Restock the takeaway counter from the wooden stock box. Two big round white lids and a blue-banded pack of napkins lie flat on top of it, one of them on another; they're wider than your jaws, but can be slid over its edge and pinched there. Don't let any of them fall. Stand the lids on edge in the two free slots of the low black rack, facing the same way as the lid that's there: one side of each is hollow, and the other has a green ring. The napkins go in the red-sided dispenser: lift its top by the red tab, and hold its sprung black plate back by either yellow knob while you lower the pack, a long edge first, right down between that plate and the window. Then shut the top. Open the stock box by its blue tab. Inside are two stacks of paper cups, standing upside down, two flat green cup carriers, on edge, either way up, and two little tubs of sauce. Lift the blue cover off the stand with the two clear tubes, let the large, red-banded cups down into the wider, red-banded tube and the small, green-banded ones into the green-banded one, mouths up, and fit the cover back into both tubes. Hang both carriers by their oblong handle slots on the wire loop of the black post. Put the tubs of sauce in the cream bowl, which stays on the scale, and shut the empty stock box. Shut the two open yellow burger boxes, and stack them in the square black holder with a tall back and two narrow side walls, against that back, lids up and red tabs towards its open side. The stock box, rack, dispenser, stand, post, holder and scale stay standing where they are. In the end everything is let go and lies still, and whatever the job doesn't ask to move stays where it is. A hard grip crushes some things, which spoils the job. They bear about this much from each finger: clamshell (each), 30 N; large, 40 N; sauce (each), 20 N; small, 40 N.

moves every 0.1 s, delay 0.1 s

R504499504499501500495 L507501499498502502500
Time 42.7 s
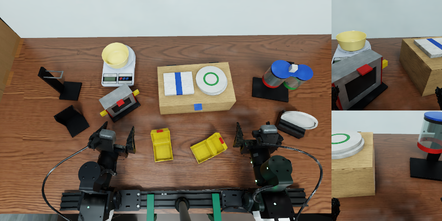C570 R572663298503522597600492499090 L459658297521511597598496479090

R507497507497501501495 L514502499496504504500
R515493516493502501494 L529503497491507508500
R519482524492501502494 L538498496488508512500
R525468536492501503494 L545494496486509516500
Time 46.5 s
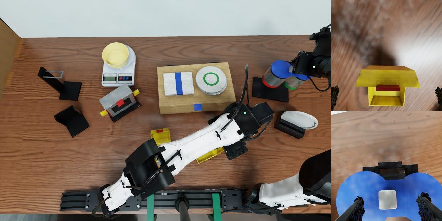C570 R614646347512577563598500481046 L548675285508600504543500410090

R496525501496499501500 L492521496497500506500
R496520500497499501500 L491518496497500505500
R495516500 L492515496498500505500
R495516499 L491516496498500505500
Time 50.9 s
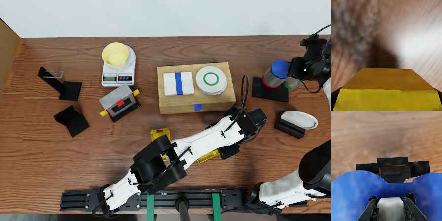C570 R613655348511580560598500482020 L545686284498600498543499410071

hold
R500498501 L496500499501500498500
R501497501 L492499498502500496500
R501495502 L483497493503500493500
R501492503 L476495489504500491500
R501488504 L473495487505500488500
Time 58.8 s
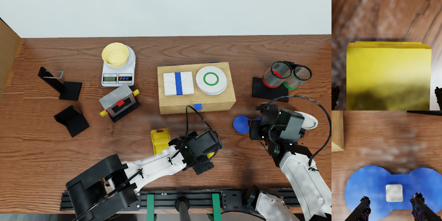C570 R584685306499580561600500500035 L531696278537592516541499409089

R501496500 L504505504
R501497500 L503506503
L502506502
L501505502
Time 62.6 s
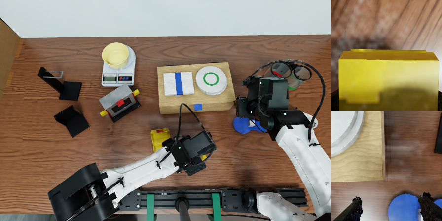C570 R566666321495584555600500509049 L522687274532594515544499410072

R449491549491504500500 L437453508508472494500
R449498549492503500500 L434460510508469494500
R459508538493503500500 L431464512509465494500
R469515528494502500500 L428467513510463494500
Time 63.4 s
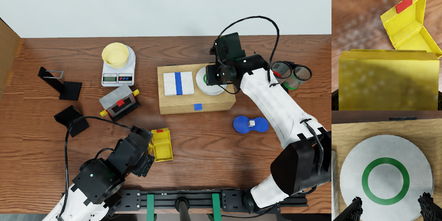C570 R544661343495589545600501508049 L472668276516589543591504459072

R495512500 L431481518509464498500
R495512500 L434484517508468499500
R496511499 L437488520508472499500
R498506499 L437490526509473499500
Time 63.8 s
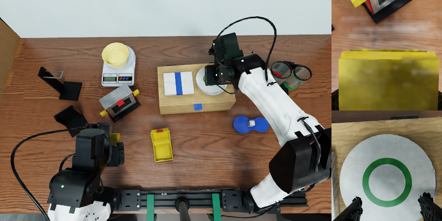C570 R543663343496590544600501507049 L446664281493585552600504507072

R499502500 L435496530508475499500
L433502532507475499500
L435510534506478499500
L437515536506479499500
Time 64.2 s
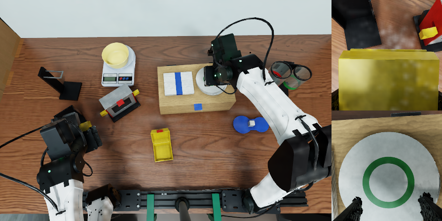C570 R543664343497590543600500507049 L423666290475582552592502540072

L449519533505484499500
L458519530504487499500
L473513521504492499500
L482506516503494500500
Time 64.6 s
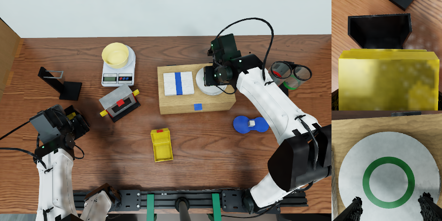C570 R542664343497590543600500507049 L407676300469581549584500554072

L489496511504497501500
L491492509504497501500
L492489509505498501500
L492489508505498501500
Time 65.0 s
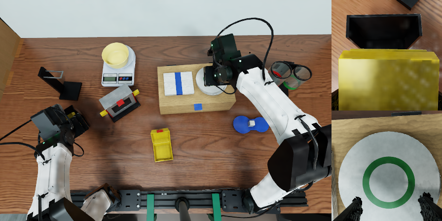C570 R542664343497590543600500507049 L405679302469582548583499556072

L493489508504498501500
L493489508504498502500
L494490508504498501500
L495490508504499501500
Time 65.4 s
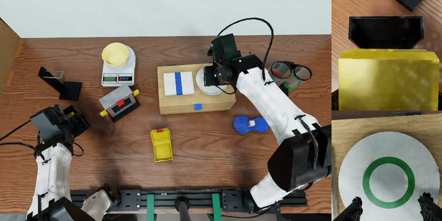C570 R542664343497590543600500507049 L404679302468581549582499557072

L496491506503499501500
L496491505
L498494503
L499497502
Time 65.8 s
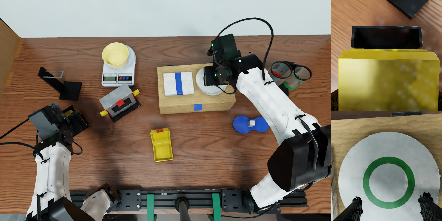C570 R542664343497590543600500507049 L403677303467580550582498558072

hold
hold
R501501510 L499499502
R501501521499500500500 L498500504
R501503533498500500500 L496502507
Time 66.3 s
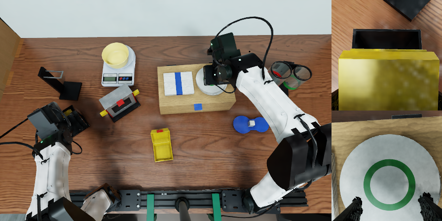C570 R542664345497590543600500507049 L403676304466579551582498558072

R500504539497500500500 L494504508498500499500
R502503538 L495505507
R503503538498500501500 L495504506
R502504537498499501500 L496504505499499500500
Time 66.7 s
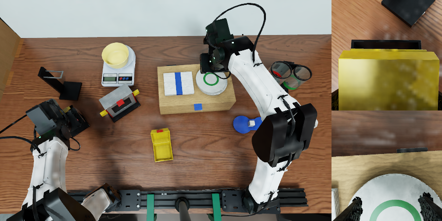C570 R540665357498592540600499506049 L401677307467580550582498558072

R502509529497499501500 L497504503
R502516517496499501500 L498504501499499499500
R503519506495499501500 L500508499497500498500
R503518502496499501500 L500512499496500498500
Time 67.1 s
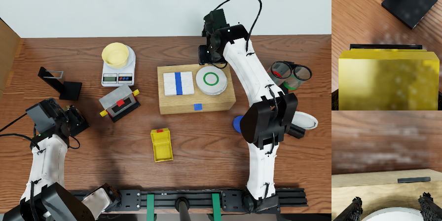C570 R540668366499593537600499506049 L400678308467580550581498558072

R503513496496498501500 L501517498494500497500
R502510491496498501500 L501520497493500497500
R502508489496498501500 L501521497493500496500
R502507488496498501500 L501521497493500496500
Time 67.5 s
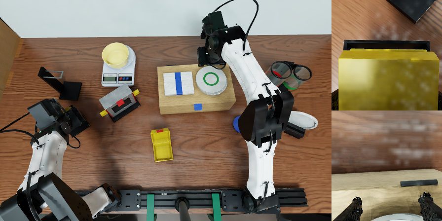C570 R540672365499594534600499506049 L400682308469583546581498558072

R502501492498498501500 L502523497493500496500
R502498494 L502524496492500496500
R502497495 L502517496494500497500
R502497495 L501515497495500498500
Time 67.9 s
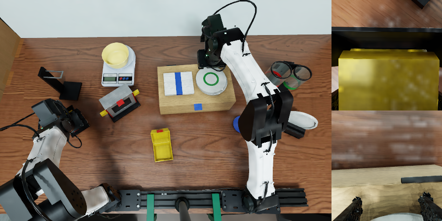C570 R540673364499595532600498507049 L400689308473588540581498558072

R502497495 L501514498495500498500
R502497495 L501516498495500497500
R501494496 L501514498495500497500
R501493498 L500512500496500498500
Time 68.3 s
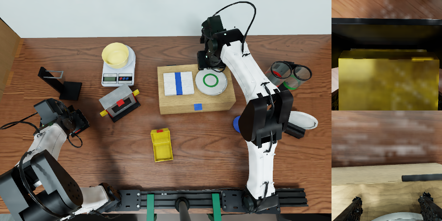C570 R540675363499595530600499508049 L400693308475590537581499558072

R502493499 L499510500496500499500
R502493501 L499510499496500499500
R502494502 L499509500497500499500
R501496502 L499508500497500499500
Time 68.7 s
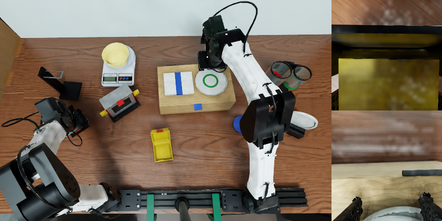C570 R540674362498595530600500508049 L400695309476591535581499558072

R501497502 L500507499
R500497502 L500505498
R500498501 L501504497
R500498501 L501504498
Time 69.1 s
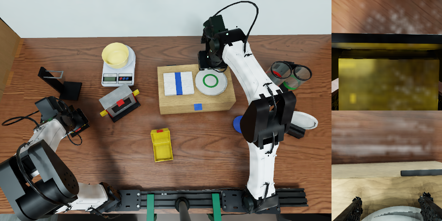C570 R540673362498595530600500508049 L399696309477591534581499559072

R500498501 L501504497
L501504498
L501504498
L501503498
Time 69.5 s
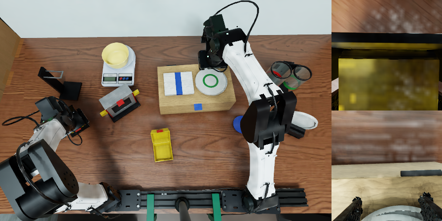C570 R540673362498595531600500508049 L399696309477591534581499559072

L501502498
L501501498
L501501498
L501501498
L500501498
L500501498
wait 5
R500500499 L501501499500500499517
R500500497 L501501499500500499517
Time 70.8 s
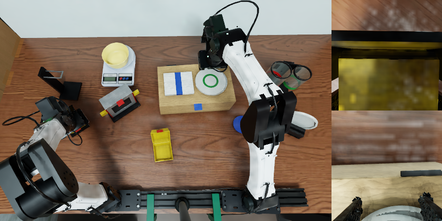C570 R540673362498595531600500508049 L399697309477592533581499559075

R500500493498500500500 L500501500500500500509
R501500488497500500500
R501501485496500499500
R501502482496500499500
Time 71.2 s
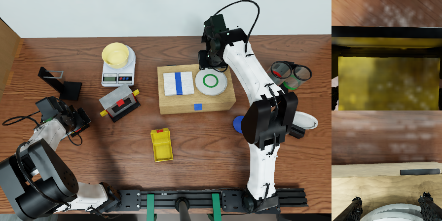C570 R540672362497595532600500508049 L400697309477592533581499559088

R501503482495499499500 L501497499
R501503482495499499500 L502494498502500501500
R500505485496499499500 L504487496504500502500
R500506485496499499500 L506479494506501504500
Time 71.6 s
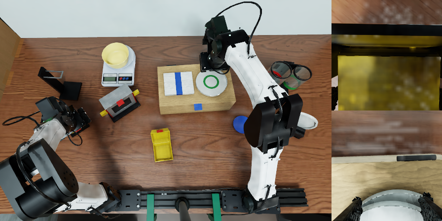C570 R541671358498595530600500508049 L400697308477592532581499559088

R500506489496500499500 L511469490510501506500
R500505493497500499500 L514463486512501507500
R500505494 L529465484510503505500
R499505494 L544468485507506503500
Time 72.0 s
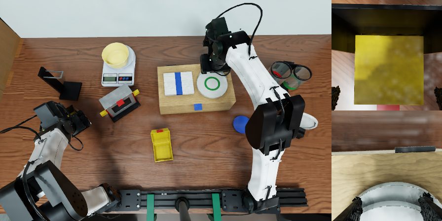C570 R542671357498596529600499508049 L403688304473587540581499558088

R499505494 L565477488502510498500
R499505494 L574483491498511495500
R499505494 L578486493496511493500
R499504495 L578486494496509492500
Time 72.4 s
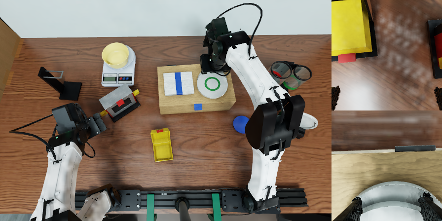C570 R542672356498596528600499508049 L425681300482589542589497545088

R499503497 L576479499499507492500
R498501498 L576475502501506492500
R498501499 L577475501500506491500
L577477500498506491500
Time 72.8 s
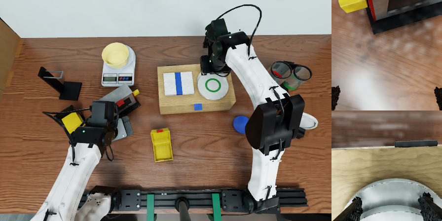C570 R542672355499596527600499508049 L453678297495593535595494529088

L578481499496506491500
L579483497495506490500
L570490496494505491500
L562496495493504492500
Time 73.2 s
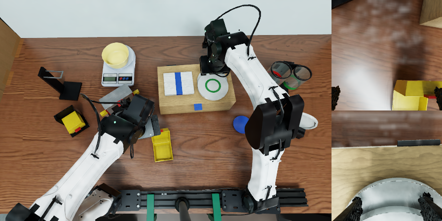C570 R541672355499596527600499508049 L479672297506595530598488517088

L540504495493501496500
L522509495493500498500
L510505497496499499500
L507500498
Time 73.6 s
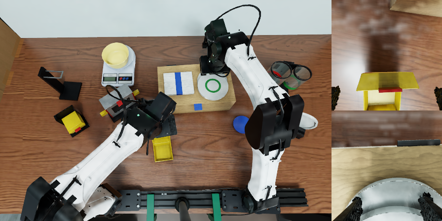C570 R541672355499596527600499508049 L490675296509597523598487515088

L506496498
L506496498
L506496498
L505496499
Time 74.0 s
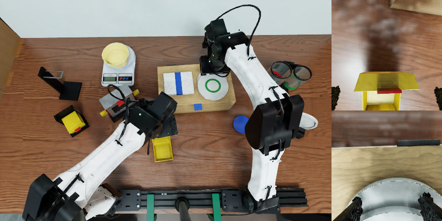C570 R541672355499596527600499508049 L491675296509597522598487516088

L503497499
hold
hold
hold
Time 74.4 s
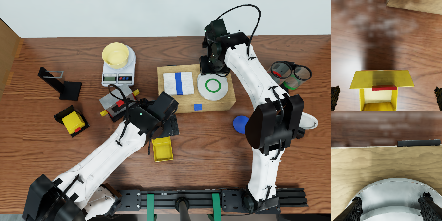C570 R541672355499596527600499508049 L492675295510597522598486516088

hold
R501500498 L500501500
R501500495 L499503499499500501500
R501500490498499500500 L499509497497501502500
R501500488 L499514496495501504500
R501500486498499499500 L499520495493502505500
R501500484497499499500 L499523494492502506500
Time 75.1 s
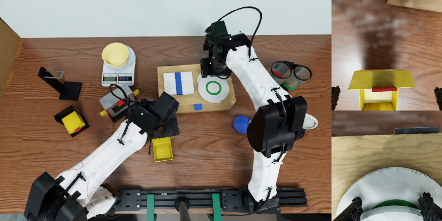C570 R542672352499597525600499508049 L492676295509598519598488515088

R501501485 L499522494493502506500
R501500484497499499500 L499522494493502506500
R501501487 L499520494494502505500
R500500490 L499518495495502505500
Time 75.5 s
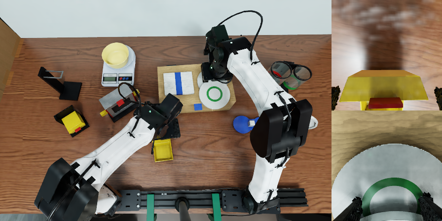C570 R543672347500598522600498509049 L492683293504599512599494515088

R501500494 L499512496496502503500
R501500498 L498509498497501502500
R502496503503501501500 L498506499
R503493507505503503500 L498505499
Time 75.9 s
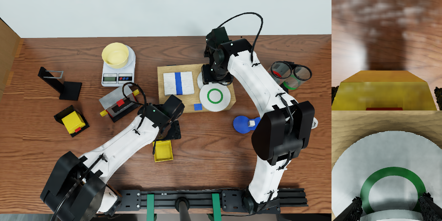C570 R543672345500598521600498509049 L492685292502600509599497514088

R502482508511503503500 L498505499
R500472508515502503500 L498505499
R501457500522503505500 L498504500499501502495
R502448494528505507500 L498503500499501501495
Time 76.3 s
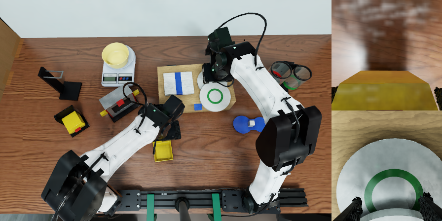C570 R542668346497595532600501508049 L492686292501600508599497514087

R502446481528513515500 L498502500500500501494
R502448473525520523500 L499500500500500500494
R503467468520526533500 L498500500500500500494
R500483466518529540500 L498500500500500500494
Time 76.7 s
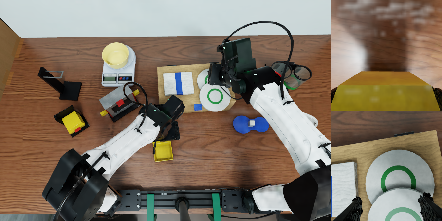C570 R543650340488577563598517498049 L492686292501600508599498513078

R499503463515530545500 L499500500500500500494
R498513462513531548500 L499500500500500500494
R500520463512531549500 L499500500500500500494
R504523465512533548500 L500500499500500500494
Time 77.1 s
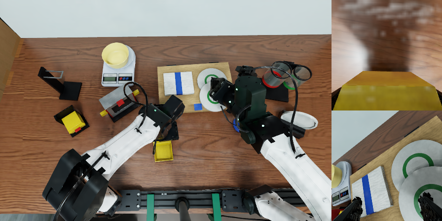C570 R541648328478550584577562484049 L492686292501600508599498513072

R509529468511533546500 L500500499500500500495
R513533471510533543500 L500500499500500500495
R516537477508530536500 L499500500500500500507
R518540481505528529500
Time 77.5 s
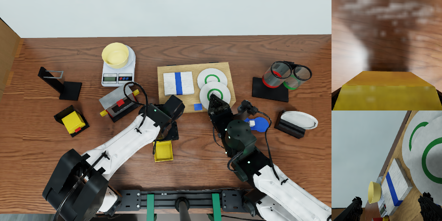C570 R538655316481523595533593484049 L492686292501600508599498513072

R519545486502524521500
R518544489501520516500
R516536492500516510500
R513530494498513505500
